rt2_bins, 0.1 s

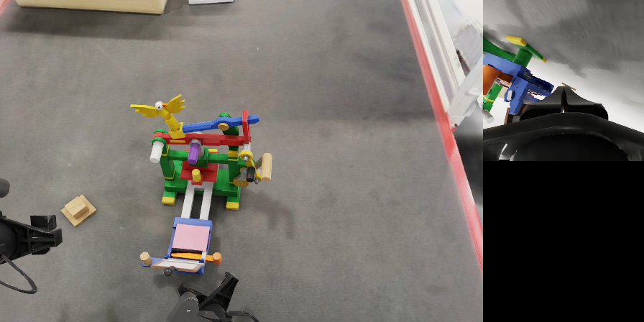R 232 80 49, 68 54 -50, -74 51 -44, 0. L 280 310 237, 67 2 -75, -3 100 1, 70. Camera 22 -23 795, 56 0 -83, 1 -100 0

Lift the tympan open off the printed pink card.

0 128 128 128 127 127 128 255 128 128 128 128 128 128 47
